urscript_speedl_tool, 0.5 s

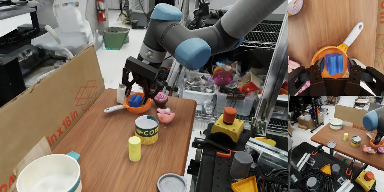R -26 412 703, -30 95 12, -88 -33 34, 47. Camera 461, 0 50 86, 100 0 0

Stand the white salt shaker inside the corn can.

speedl(in_tool([0.001, 0.000, -0.134, 0.00, 0.00, 0.00]), a=5)
rq_move(113)
